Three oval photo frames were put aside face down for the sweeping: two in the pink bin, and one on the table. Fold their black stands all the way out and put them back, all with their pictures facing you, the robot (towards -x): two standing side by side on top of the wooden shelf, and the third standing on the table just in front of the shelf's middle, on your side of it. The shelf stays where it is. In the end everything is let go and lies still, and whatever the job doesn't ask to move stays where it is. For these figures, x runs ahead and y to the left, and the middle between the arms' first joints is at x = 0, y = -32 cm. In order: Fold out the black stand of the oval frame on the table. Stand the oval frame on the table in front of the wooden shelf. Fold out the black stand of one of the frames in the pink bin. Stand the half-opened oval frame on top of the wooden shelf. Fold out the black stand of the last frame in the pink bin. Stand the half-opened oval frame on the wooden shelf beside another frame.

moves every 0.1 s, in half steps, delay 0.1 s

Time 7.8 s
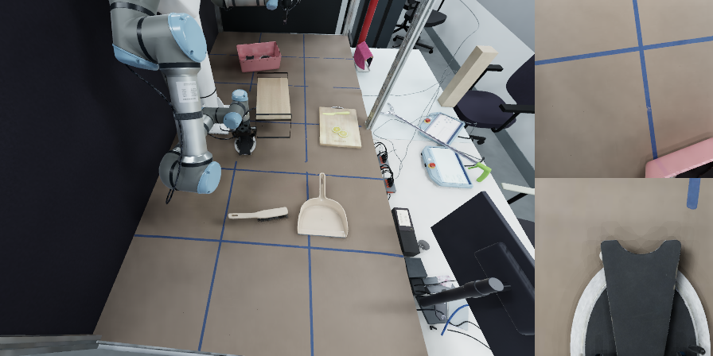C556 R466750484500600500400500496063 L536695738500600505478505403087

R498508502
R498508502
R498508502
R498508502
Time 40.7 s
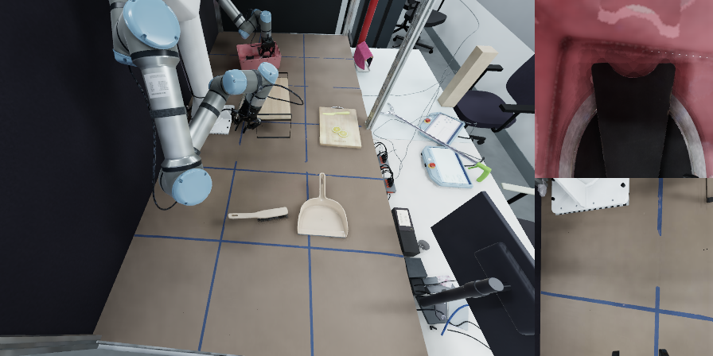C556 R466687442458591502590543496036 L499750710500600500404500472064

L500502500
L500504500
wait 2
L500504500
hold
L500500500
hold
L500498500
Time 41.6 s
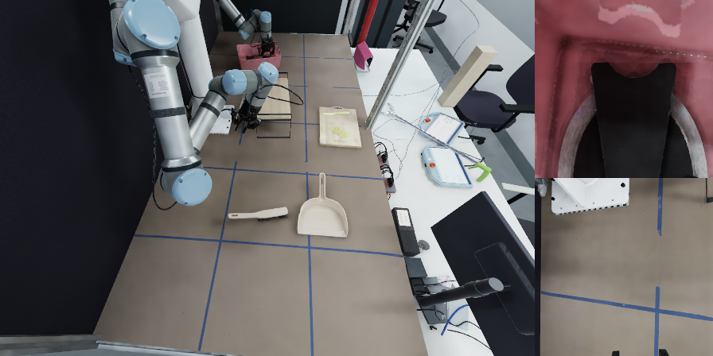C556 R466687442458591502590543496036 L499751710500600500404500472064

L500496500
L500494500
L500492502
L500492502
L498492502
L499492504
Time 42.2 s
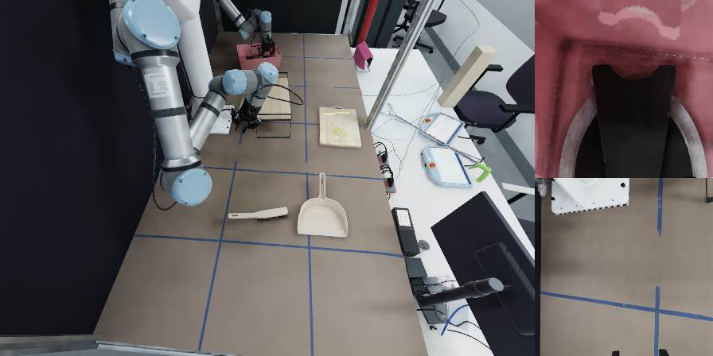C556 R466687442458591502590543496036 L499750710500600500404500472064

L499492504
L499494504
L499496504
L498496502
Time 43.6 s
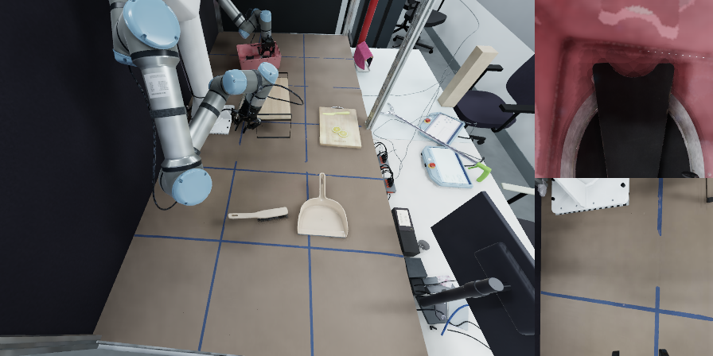C556 R466687442458591502590543496036 L499749710500600500404500472056

L500500500500500500460
L500500500500500500460
L500500500500500500460
L500500500500500500460
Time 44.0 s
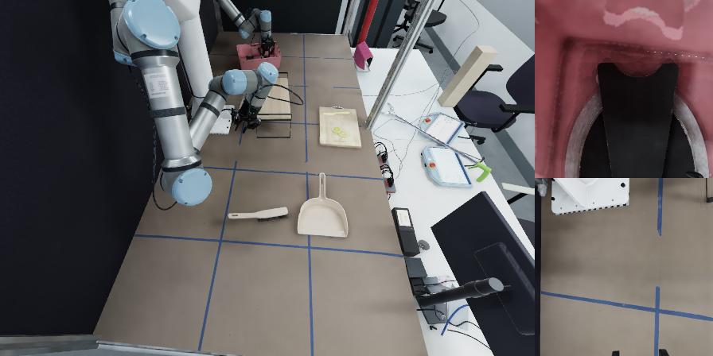C556 R466687442458591502590543496036 L499749710500600500404500472041

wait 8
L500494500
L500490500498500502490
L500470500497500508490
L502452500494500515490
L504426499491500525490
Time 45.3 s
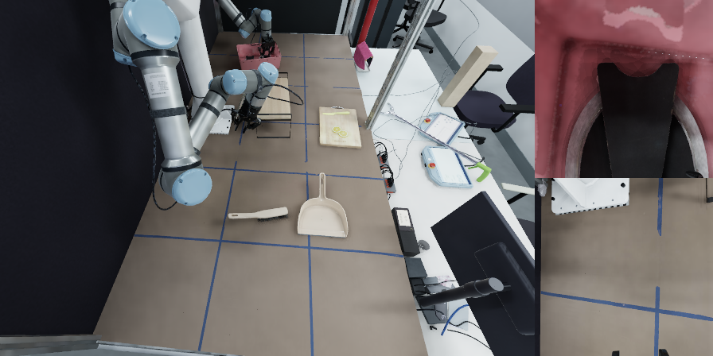C556 R466687442458591502590543496036 L499748710499600500404499472040

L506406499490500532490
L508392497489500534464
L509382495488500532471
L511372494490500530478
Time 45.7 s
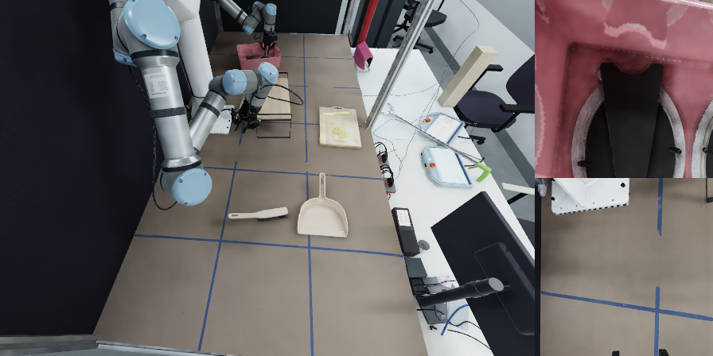C556 R466687442458591502590543496036 L499738711487599497405487472015

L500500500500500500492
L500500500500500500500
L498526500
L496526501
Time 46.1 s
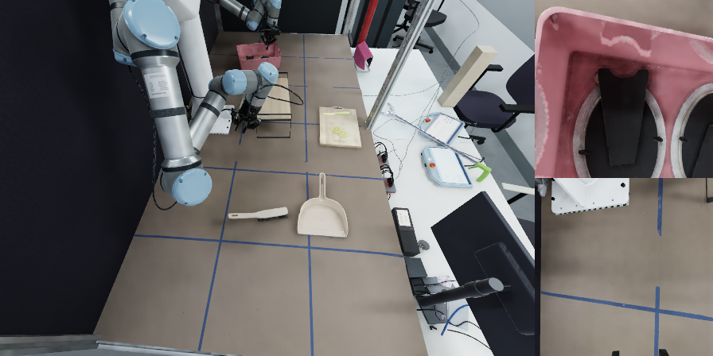C556 R466687442458591502590543496036 L500730711480598495406479473000

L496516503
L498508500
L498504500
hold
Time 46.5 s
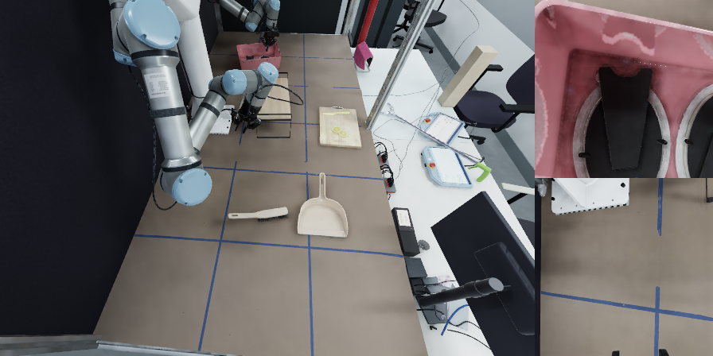C556 R466687442458591502590543496036 L499732711482598495406481472000

hold
hold
hold
hold
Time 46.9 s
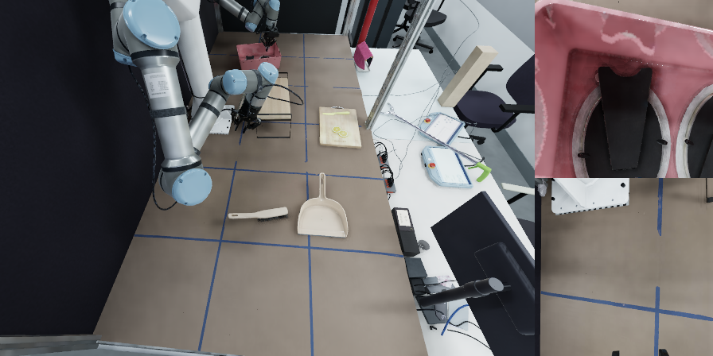C556 R466687442458591502590543496036 L499732711482598496406481472000

L502508500500500498540
L502516498501500496540
L501532494503500490540
L501546492502500486540
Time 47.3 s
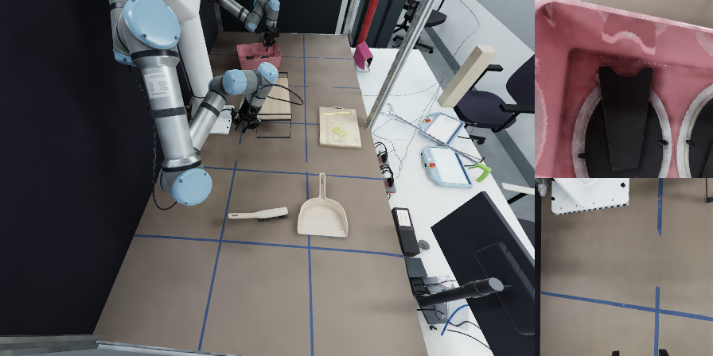C556 R466687442458591502590543496036 L499733711483598496406482472008

L499560490503500481535
L497570492505500477520
L497572492505500475512
L495570495507500475511
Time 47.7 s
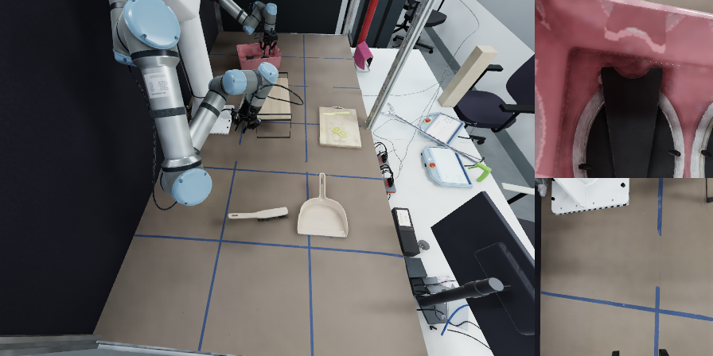C556 R466687442458591502590543496036 L499740710490599498405489472046

L495558497505500479500
L496548499504498483500
L498532498502498488500
L498520498501500492500
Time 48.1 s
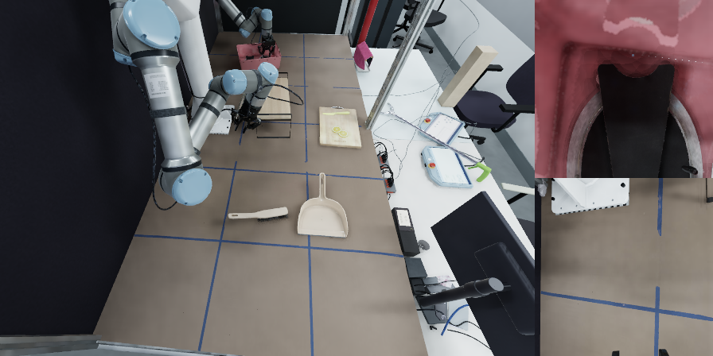C556 R466687442458591502590543496036 L499748710499600500404499472052

L500510500
L500504500
hold
hold
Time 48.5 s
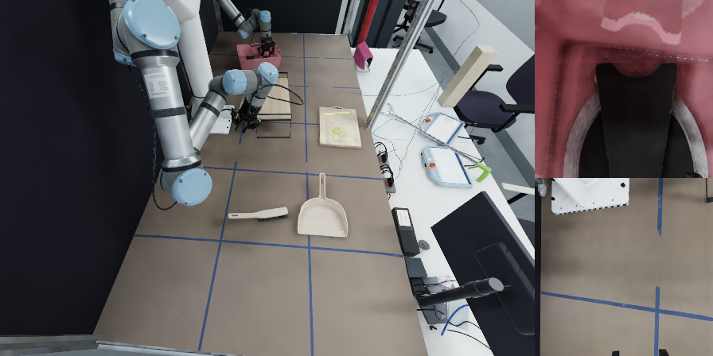C556 R466687442458591502590543496036 L499749709501600500404501472052

hold
hold
L500498500
L500496500
L500496500
L500494500
L500496500
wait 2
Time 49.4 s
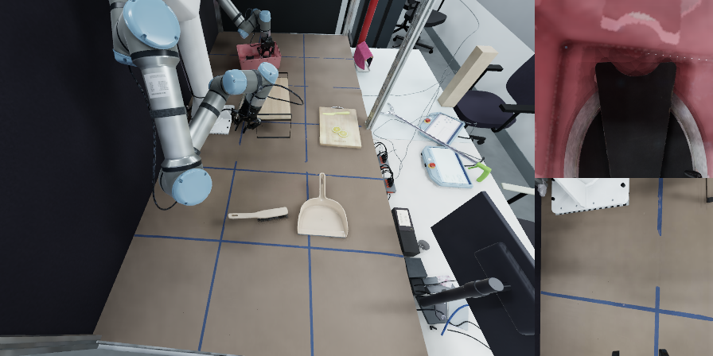C556 R466687442458591502590543496036 L498749710502600500404502472052

L500500500
L500502500
L500504500
L500504500
L500504500
L502506498
L502506498
L502506498
L501506496
L501504496
L501504496
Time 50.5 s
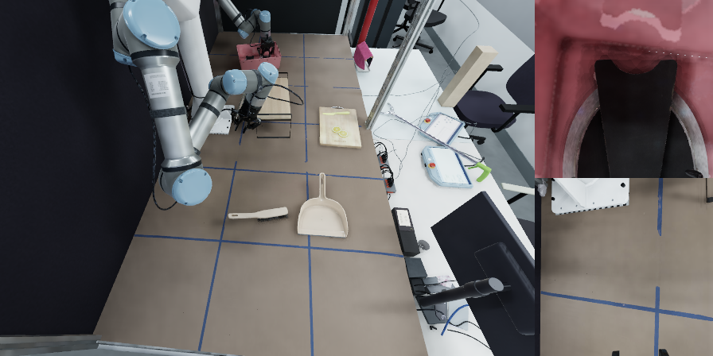C556 R466687442458591502590543496036 L498750710502600500404502472052

L502504498
L502504498
L500500500
hold
L500498500
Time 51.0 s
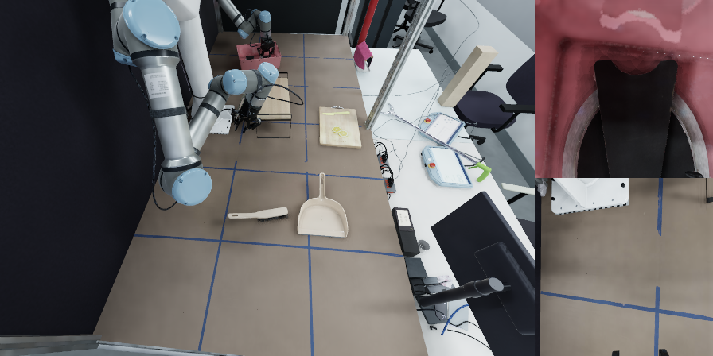C556 R466687442458591502590543496036 L498750710502600500404502472052

L500496500
L500494500
L498492502
L498492502
L499494504
L499496504
L498498502
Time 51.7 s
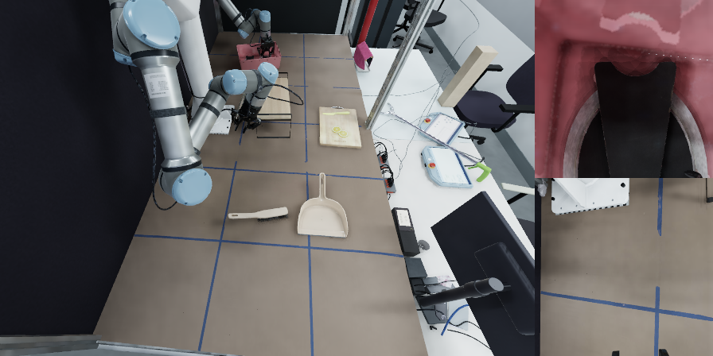C556 R466687442458591502590543496036 L498749710502600500404502472052

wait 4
L500500500501500504500
L500500500501500504460
L500500500501500504460
L503500495498500502460
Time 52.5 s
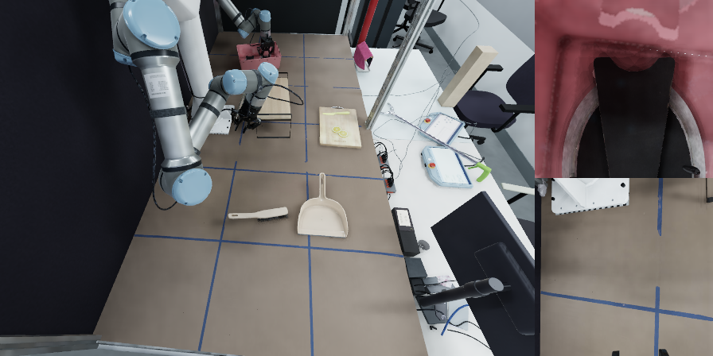C556 R466687442458591502590543496036 L498749710501600501404501472052

L503500495
L502500498498500500461
L500500500500500500461
L500500500500500500461
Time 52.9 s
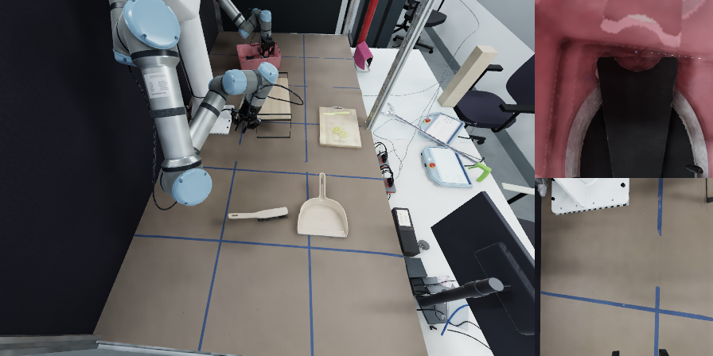C556 R466687442458591502590543496036 L498749710500600500404500472039

hold
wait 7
L500500500500500500514
L500500500500500500509
L500500500500500500509
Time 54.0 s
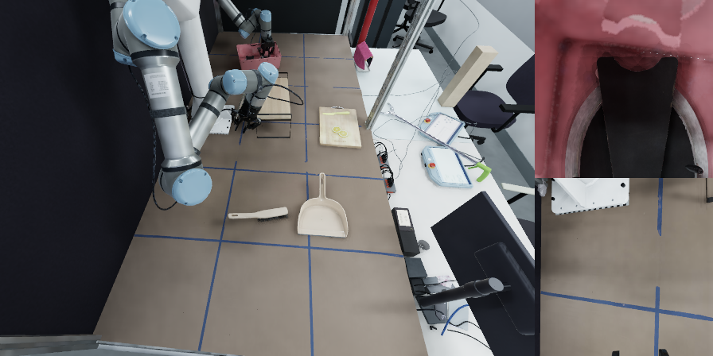C556 R466687442458591502590543496036 L498749710500600500404500472039

L500500500500500500509
hold
L498500502
L498500502
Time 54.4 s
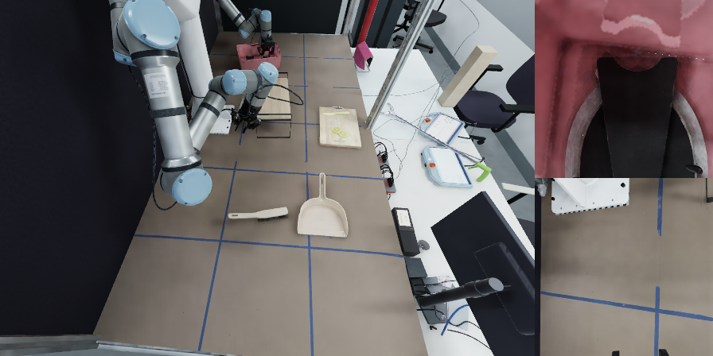C556 R466687442458591502590543496036 L498749710500600500404500472048

L500500502
L500500502
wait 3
L500502498
L501504492
L501504492
L501506492
L503504494
L503504494
L503502494
L503502494
L501502496
hold
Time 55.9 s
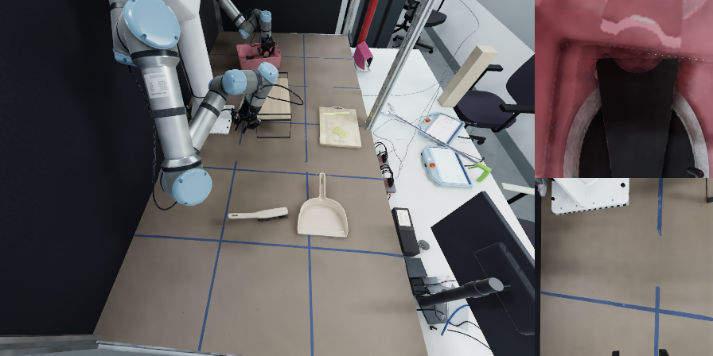C556 R466687442458591502590543496036 L498750709500600500404500472048

hold
hold
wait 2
L500500500500500500460
L500500500500500500460
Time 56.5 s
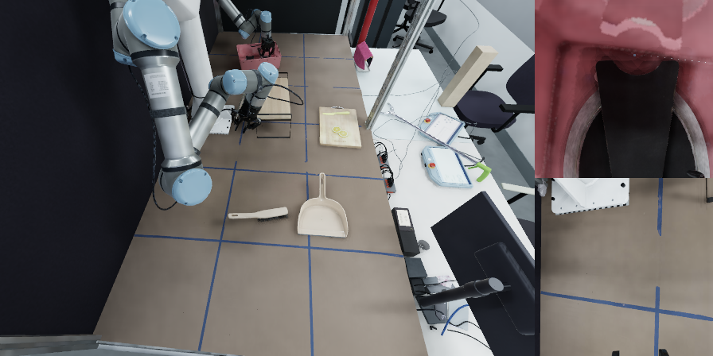C556 R466687442458591502590543496036 L499750709500600500404500472048

L500500500500500500460
hold
L498500502500500500460
L498500502500500500460
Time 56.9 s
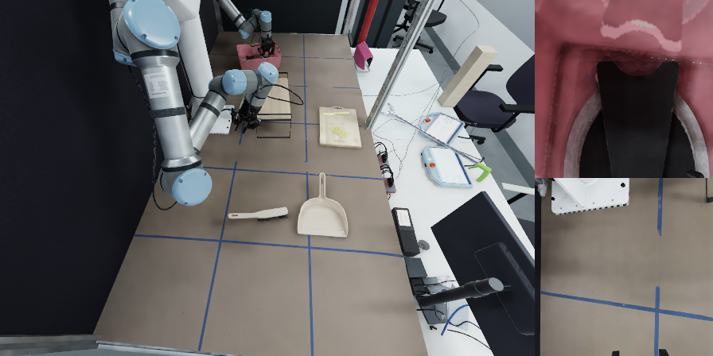C556 R466687442458591502590543496036 L499750709500600500404500472040

L498500502500500500460
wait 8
L498496502
L498492502
L498478502502500502490
L499462504505500503490
L501440504507500509490
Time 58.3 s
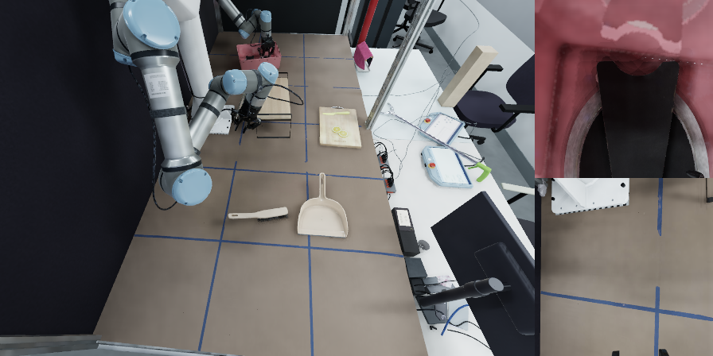C556 R466687442458591502590543496036 L499749709500600500404500472040

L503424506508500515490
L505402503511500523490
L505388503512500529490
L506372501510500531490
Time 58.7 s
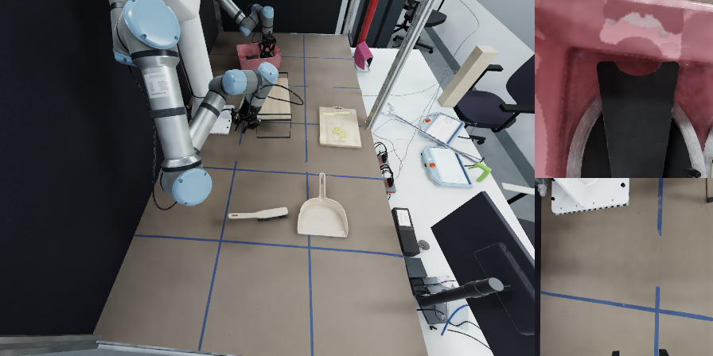C556 R466687442458591502590543496036 L499741709494600504404495472040

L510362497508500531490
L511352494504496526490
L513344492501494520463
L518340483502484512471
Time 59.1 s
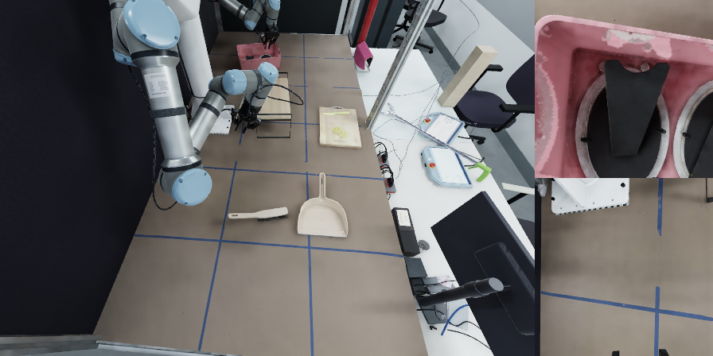C556 R466687442458591502590543496036 L500725709482598508405485472025

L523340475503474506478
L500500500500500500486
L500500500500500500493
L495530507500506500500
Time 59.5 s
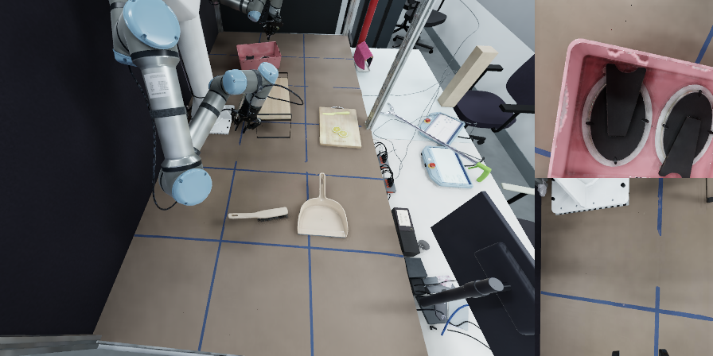C556 R466687442458591502590543496036 L503710708478597507408482466000

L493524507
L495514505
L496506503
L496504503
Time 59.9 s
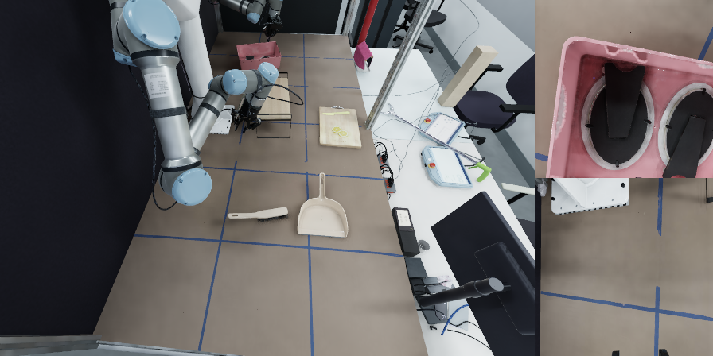C556 R466687442458591502590543496036 L502713708478597508407482468000

L496502503
hold
hold
hold
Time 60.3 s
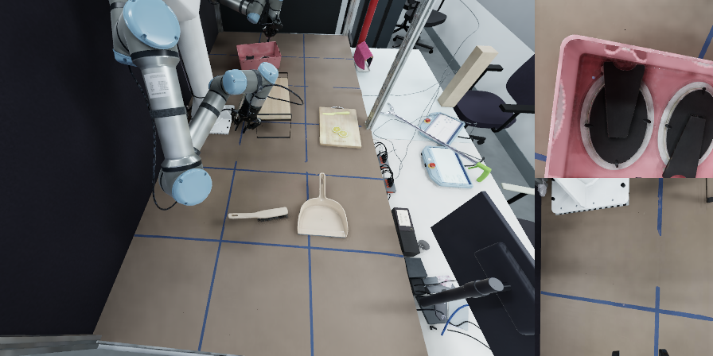C556 R466687442458591502590543496036 L502713708478597508407481468000

hold
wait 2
L502510498498502498540
L502520498497502496540
L501548494497506492540
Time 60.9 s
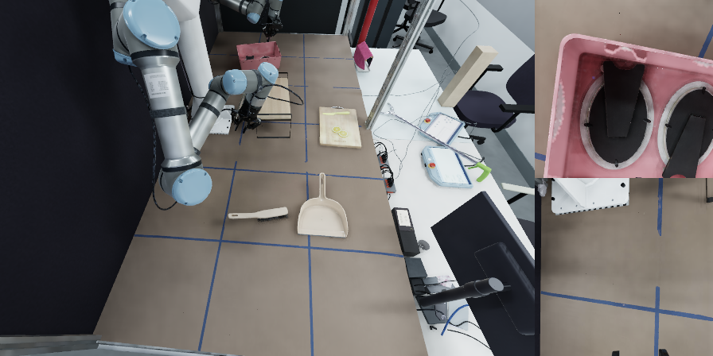C556 R466687442458591502590543496036 L502713708478597508407482468000

L499572492494508489540
L499592492494510485534
L497606490494512483518
L495610495491510481509
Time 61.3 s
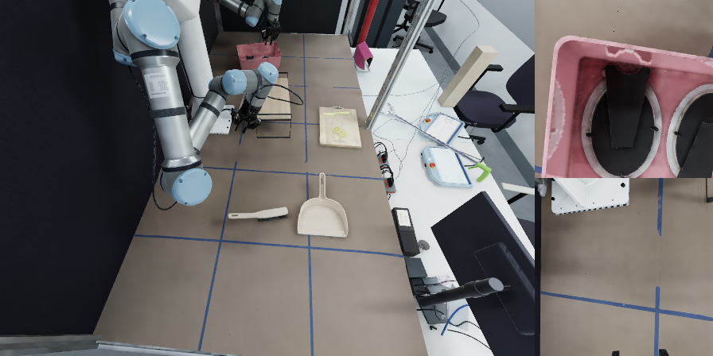C556 R466687442458591502590543496036 L502721708482598507405485471040

L494610497491508479509
L492606501489506477500
L490602503489502477500
L490592503489500479500
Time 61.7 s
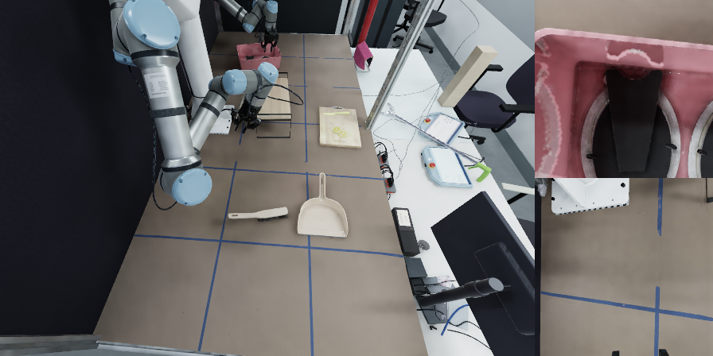C556 R466687442458591502590543496036 L502734707491600504403492476050

L490582503492500483500
L492564503494500489500
L496546503497500492500
L498530500
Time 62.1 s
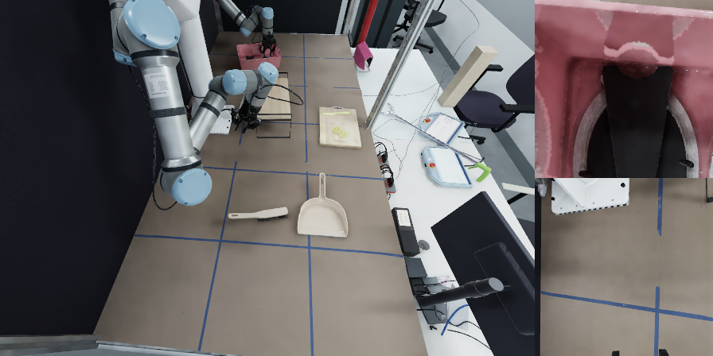C556 R466687442458591502590543496036 L500745708499600500403499476050

L502518498
L501510496
L502504498
hold
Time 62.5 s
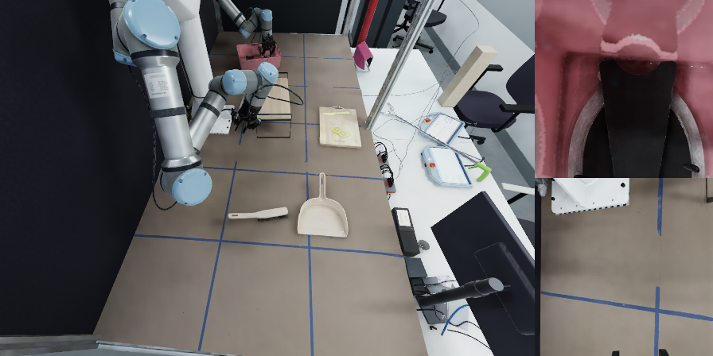C556 R466687442458591502590543496036 L500747708500600500403500476050

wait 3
L501504496
L499506496
L500510498
L500512498
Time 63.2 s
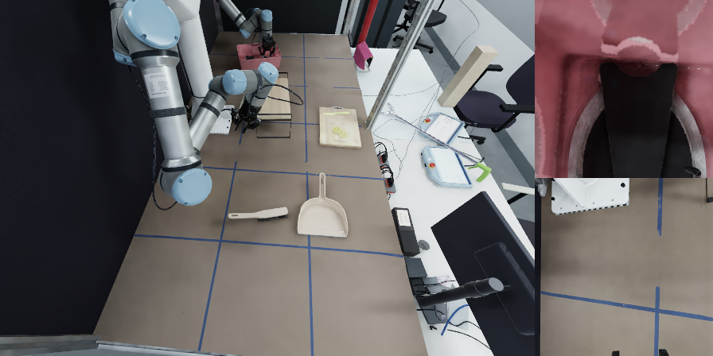C556 R466687442458591502590543496036 L500748708500600500403500476050

L500512500
L500512500
L500508500
L500506500
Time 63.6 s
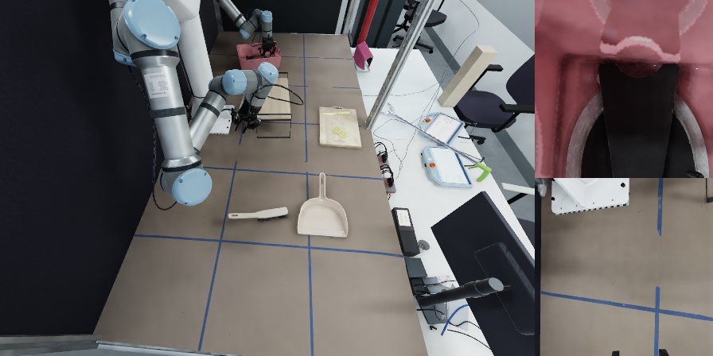C556 R466687442458591502590543496036 L500749707500600500403500476050

hold
hold
hold
hold
L498500502500500500460
